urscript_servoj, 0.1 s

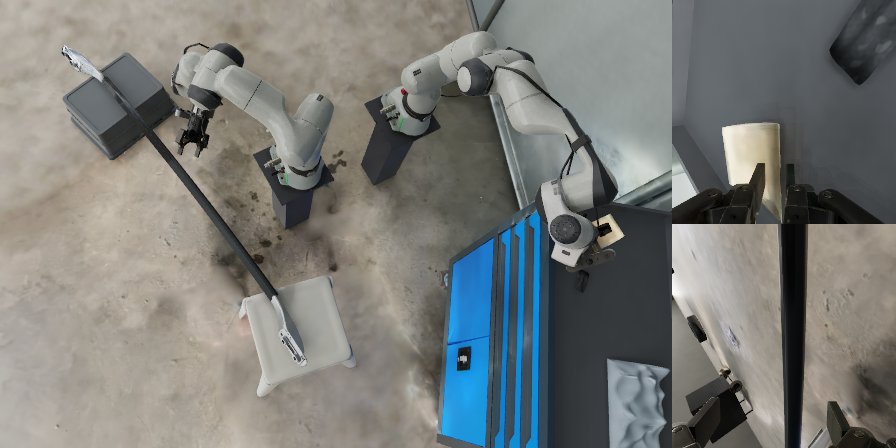R joints -144 71 -16 -97 78 104 -53, -352 -588 373, 54 -66 -51, 6 64 -77, 88. L joints -1 23 -12 -75 47 96 -5, 715 299 991, 18 64 -74, -17 -72 -67, 21. Camera 622 -669 2312, -21 23 -95, 49 86 10
servoj([-2.5170, 1.2442, -0.2746, -1.6990, 1.3696, 1.8099, -0.9278]) # right
rq_move(1) # right
servoj([-0.0219, 0.4042, -0.2111, -1.3056, 0.8212, 1.6791, -0.0865]) # left
rq_move(195) # left

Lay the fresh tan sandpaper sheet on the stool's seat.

servoj([-0.0138, 0.3996, -0.2034, -1.3205, 0.8244, 1.7022, -0.0871]) # left
